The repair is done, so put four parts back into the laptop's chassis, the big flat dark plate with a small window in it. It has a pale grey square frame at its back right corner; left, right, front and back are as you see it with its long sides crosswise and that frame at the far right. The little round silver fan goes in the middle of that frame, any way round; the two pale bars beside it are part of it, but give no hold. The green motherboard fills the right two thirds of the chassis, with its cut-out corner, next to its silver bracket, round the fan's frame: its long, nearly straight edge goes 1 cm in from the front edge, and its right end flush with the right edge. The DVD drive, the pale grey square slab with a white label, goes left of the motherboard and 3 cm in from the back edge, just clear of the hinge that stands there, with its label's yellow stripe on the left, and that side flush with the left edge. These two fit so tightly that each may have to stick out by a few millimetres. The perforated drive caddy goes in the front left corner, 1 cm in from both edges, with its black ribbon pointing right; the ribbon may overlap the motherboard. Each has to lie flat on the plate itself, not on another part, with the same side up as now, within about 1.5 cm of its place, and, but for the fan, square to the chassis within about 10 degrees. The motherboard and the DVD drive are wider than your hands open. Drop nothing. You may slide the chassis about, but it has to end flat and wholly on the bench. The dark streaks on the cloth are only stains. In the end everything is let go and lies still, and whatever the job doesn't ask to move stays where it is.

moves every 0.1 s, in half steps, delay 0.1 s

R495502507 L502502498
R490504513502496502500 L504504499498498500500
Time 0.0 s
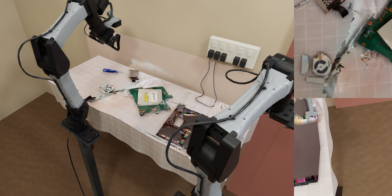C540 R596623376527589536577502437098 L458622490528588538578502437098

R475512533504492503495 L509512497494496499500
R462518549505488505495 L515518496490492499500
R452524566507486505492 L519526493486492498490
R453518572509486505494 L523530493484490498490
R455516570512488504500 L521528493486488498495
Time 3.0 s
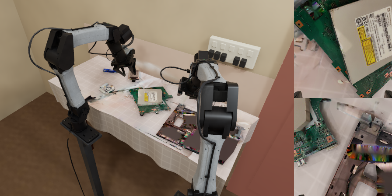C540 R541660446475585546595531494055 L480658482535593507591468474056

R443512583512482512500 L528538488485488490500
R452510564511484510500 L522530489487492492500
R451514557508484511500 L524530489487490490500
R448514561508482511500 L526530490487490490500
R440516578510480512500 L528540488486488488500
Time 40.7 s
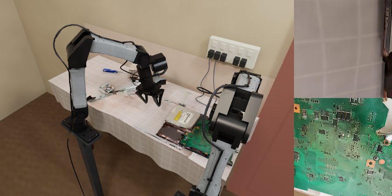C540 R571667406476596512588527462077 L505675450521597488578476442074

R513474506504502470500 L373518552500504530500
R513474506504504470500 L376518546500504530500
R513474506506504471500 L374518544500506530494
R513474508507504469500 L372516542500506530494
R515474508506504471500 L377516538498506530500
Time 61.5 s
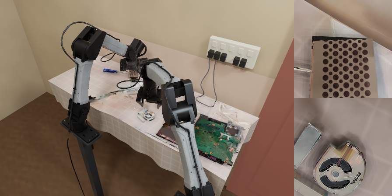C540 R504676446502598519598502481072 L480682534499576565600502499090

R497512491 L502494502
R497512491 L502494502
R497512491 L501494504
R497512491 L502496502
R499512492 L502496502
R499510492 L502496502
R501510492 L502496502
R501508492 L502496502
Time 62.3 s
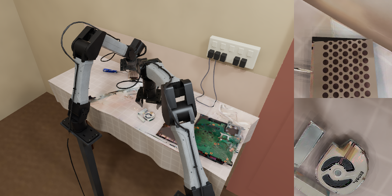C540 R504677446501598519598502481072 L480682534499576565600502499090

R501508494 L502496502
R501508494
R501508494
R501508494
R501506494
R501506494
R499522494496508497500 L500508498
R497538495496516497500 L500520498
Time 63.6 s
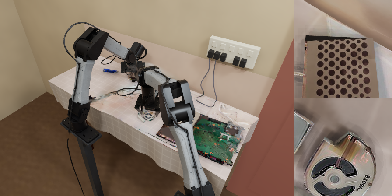C540 R503688443503599514597500475072 L480688534500575566600501499090

R502526516508502499500 L499536494
R502524514506502499500 L499536494
R504522511 L497536491
R505522507 L494540485
R505522505 L492538483
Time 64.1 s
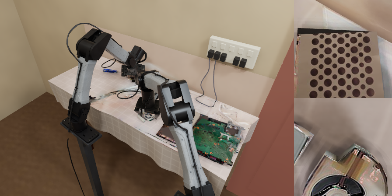C540 R502692444503599516597502474072 L480692535500574567600500499090

R506522503 L492534483
R506522503 L492536483
R506524501 L492536483
R508524501 L492534483
R506526501502500498495 L492532483496500501495
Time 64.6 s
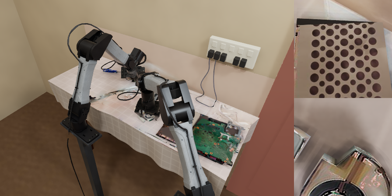C540 R503693444503599517597501474072 L480694535500573568600500499090

R506530501500500500495 L493534479493500503495
R506530501500500500492 L493534479491500503492
R506530499500500500492 L495534477490502502492
R506530499498500500492 L495534477490502502492
R507530497498500500492 L497534477490502502492
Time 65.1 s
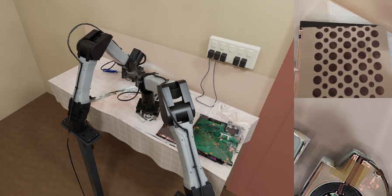C540 R503693444504598519597501474058 L479694535500572569600501500075

R505530497498500500492 L497534477490502502492
R505530497496500499492 L497534477490502502492
R505530495496500499492 L497534477490502502492
R505528495496500499492 L497534477490502502492
R505530495496500499492 L497534477490502502492
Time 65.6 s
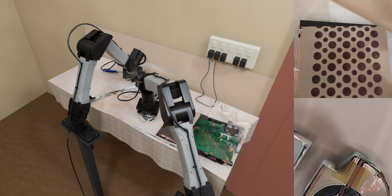C540 R503693445504598519597501474047 L479694535499572569600501500066

R505530495496500499495 L497534477490502501495
R505530493496500499495 L497534477490502501495
R505530493496500499506 L497534477490502502506
R505530493 L497534477490502502500
R505530493 L497534477490502502500
R505530493 L497534477490502502500
R505530493 L497534477490502502500
R505530493 L497534477490502502500
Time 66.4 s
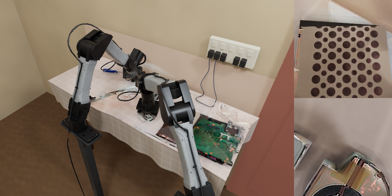C540 R503693445504598519597501474047 L479694535499572569600501500066

R503530492 L495534479490502502500
R505530493 L493534479490502502500
R505520493 L509522469494502501500
R503512492 L523510457498502502500
R503500492 L522502459
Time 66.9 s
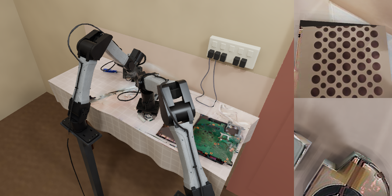C540 R503693445504598519597501474047 L481694534499570571600501501066

R503486492 L516496462494504501500
R505452493 L504474472492502501500
R503418496 L497454477492502501500
R510414499 L500448474494502501500
R521424497 L508444473
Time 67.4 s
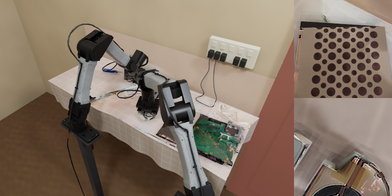C540 R503685445504598518597501474047 L480693529497573568600504500066

R551452481 L522444463
R570452478 L528446450505500493500
R592448481 L526452437505498493500
R597444488510498503500 L517460428505494495500
R592446494514496504500 L513464429505492497500
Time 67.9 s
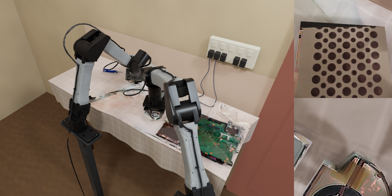C540 R515684439506599511596498472047 L486689519500574567600503496066

R559452501514494504500 L503466452507492497500
R557458500514492504500 L503466454507492497500
R565460500514492502500 L504466448507492497500
R578462489512492502500 L507466436507492497500
R563458499514494502500 L505466450507494495500
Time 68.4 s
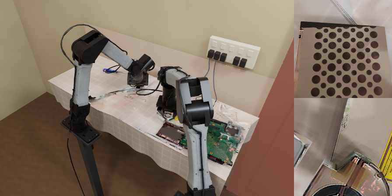C540 R531682435504599511596499471047 L490688506500574567600503496066

R566458502514494502500 L501468450507492495500
R569462498514492502500 L500470447507492497500
R578464489512492502500 L504470436507492497500
R564464493512494500500 L503472450507494497500
R565464498514494500500 L499472451507492497500
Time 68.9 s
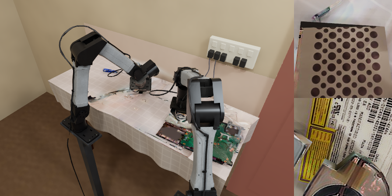C540 R544681432504599511596500470047 L494687496501574567600503496066

R569466496514492500500 L497474449507490497500
R580468490512492500500 L501474437506490499500
R564466493512494500500 L499474449506492499500
R566466494514492498500 L497472451507492497500
R568468492512492498500 L499470451507490497500
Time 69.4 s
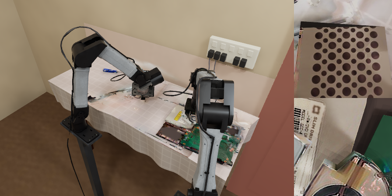C540 R557681429503599511595500470047 L496688485500574567600503497066

R581470488512490498500 L505470440507492497500
R566470494512494498500 L505468456507494497500
R568472492512492498500 L506470458507492495500
R568472492512492498500 L505474454509490497500
R578472489512490498500 L509476443509492497500
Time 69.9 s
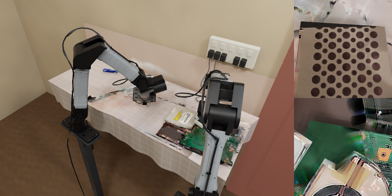C540 R569681426502599512596501471047 L498687474500574567600502498066

R564472491512492498500 L507480455506494499500
R566474490512492498500 L498486457506492503500
R568476492510492498500 L499486453506492503500
R578478489510492498500 L503488442508492503500
R563478495510492498500 L501486454508494503500
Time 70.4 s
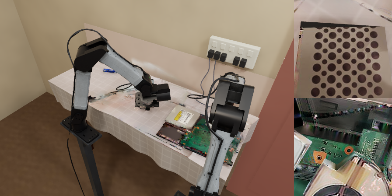C540 R585681421502599513596502471047 L503687460502574568600500497066

R567482498511492496500 L496486461508492503500
R567486500510492498500 L496486461507492505500
R550488505509492497500 L494484473507494505500
R545494507509492497500 L494488475507496505500
R535496507509492497500 L488492486507494505500
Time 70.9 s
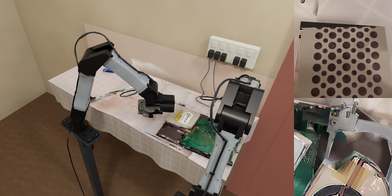C540 R595681418503599514596501471047 L505688453501574568600499499066

R525506512509492497500 L489502492507496505500
R518514515509494497500 L490510499507498505500
R514522512509496497500 L490514502505498505500
R511526508506496499500 L489516504506498503500
R509528505506496501500 L487516504506500503500
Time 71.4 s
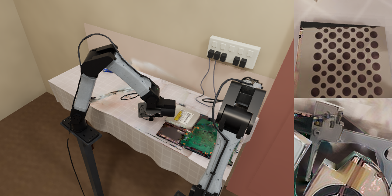C540 R596685419503599515596501473047 L505691452499573568600500501066

R509520505506498499500 L487510504505500505500
R509516505506498499500 L489508504505500505500
R509512505506498499500 L489508504505500505500
R509514507506498499500 L489510504505500505500
R507518505 L488516502505500505500
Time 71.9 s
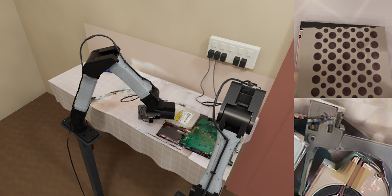C540 R596688419503599515596501473047 L505694453500572569600499501066

R509520505 L486516500503500505500
R509514507506498499500 L486514500
R509506507506498499500 L486514498
R509506507506498499500 L486514498499498506500
R509506507506498499500 L486514498499498506500
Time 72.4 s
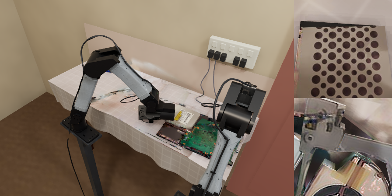C540 R596690419502599515596502474047 L505694453500571571600499501066

R509506507506498499500 L486514498499498506500
R509506507506498499500 L486514498499498506500
R509506507506498499500 L486514498499498506500
R509506507506498499500 L486514498499498506500
R509506507506498499500 L486514498499498506500
R507496505506498499500 L490504499499498506500
R507488505 L496496499499498506500
R507488505505498497514 L496496499499498506514
R507488505505498497509 L496496499497498506511
R505488505 L492496499497498506506
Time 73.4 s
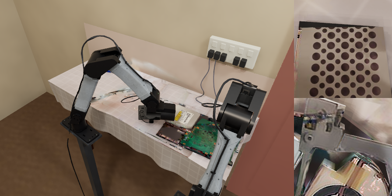C540 R596690419502599516597502474058 L506694453500571571600499500078

R506490503 L492496499
R508490503 L492496497
R508490503 L492496497
R506490503 L492496497
R506482503 L490490497
R508476503 L490484499
R508462503 L490468499
R508446503 L490454499
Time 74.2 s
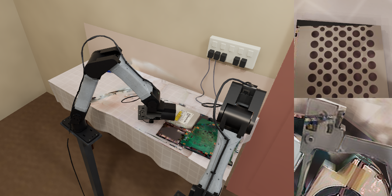C540 R596689419502599515597502474056 L506693452500571570600500501077

R499426506 L483432504499502504500
R489412508505498497500 L476414511497502504500
R468410511507496497500 L462402525493508503500
R445412516507496497500 L448402537491510505500
R445424514507496497500 L448426535493512507500
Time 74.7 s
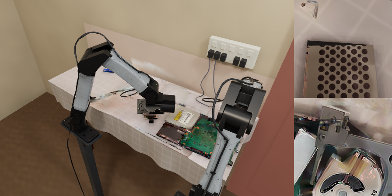C540 R591681421501599516597502477056 L504680456504573568600496499077

R439440519509498497511 L436446537490516513510
R434452521509498495511 L432462538488522514510
R423458525509498495506 L426462548484524514506
R443466516507500495500 L451466531489520506500
R445470516509502495506 L459466528487522506506
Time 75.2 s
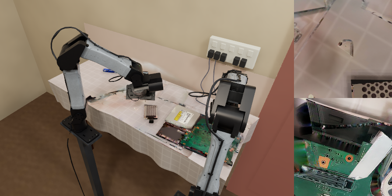C540 R577677426500598518598503482067 L492673466505577563600499494087

R445472518511502496506 L453474531487526508506
R434470524511500496500 L439470541485526508500
R448466523511500494500 L453472529489522504500
R446466524513500494507 L460472524487526504506
R446468526513502494507 L456478526485528506506
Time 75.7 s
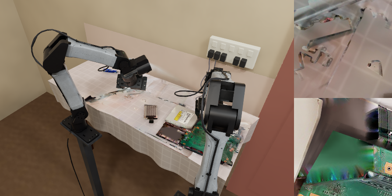C540 R564678430500598519599503485077 L483668474509583556598501483096

R435468531513502494500 L442476538483528506500
R450470523513502496500 L458478524490524502500
R448470525513502496507 L461480518487528504500
R447472529513502496507 L459482520485530506500
R436474535513500494500 L444476534485528506500
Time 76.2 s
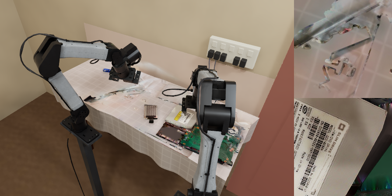C540 R553677433500598522599503487085 L474667482510587548597502475098

R449474531513500496500 L463470521490524501500
R448478537513500496506 L480464513494526497500
R448484539513502496506 L484466512494526497500
R437488545511502496500 L477466519494524497500
R448488537511500496500 L482470513496518497500
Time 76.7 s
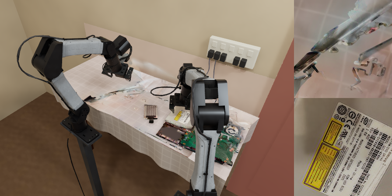C540 R539677438500597525600503492091 L465665488512591541594503467098

R448488537510500498500 L493476505496516497500
R448488537511502496500 L498480500496514497500
R435488545513502496500 L495480503496512497500
R446488536510500498500 L495482503499508496500
R444488534510500498500 L500482500499508496500
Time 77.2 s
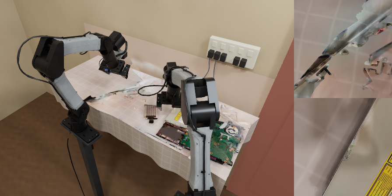C540 R523678443498596528600503497091 L463663490514592538592502461098

R448488537510502498500 L505484497501506496500
R445488540511502496500 L505484497
R449490533509500497500 L504482499
R456492524509500497500 L504482499
R469490520507502497500 L504482499
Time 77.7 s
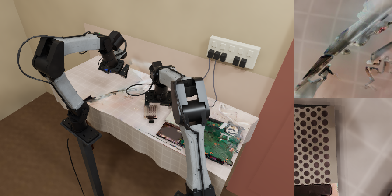C540 R512679448497595530600503499091 L463663490514592537592502460098

R477488521507504497500 L504482499
R479488521507504497500 L504482499
R483488516507504495500 L504484499
R488490512505502495500 L502488498
R488488512505502495500 L500492498
